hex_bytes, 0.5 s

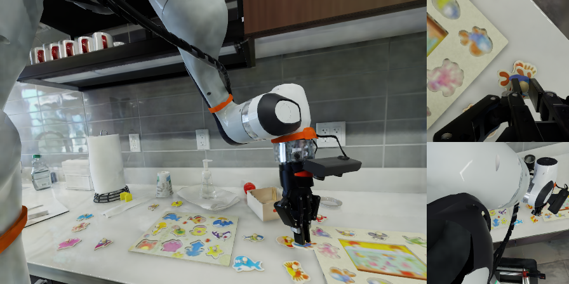R 182 268 365, 0 98 -20, -88 -10 -47, 13. Camera 352, -1 11 99, 100 7 0

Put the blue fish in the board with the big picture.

9B46838BB7F8839787FF1
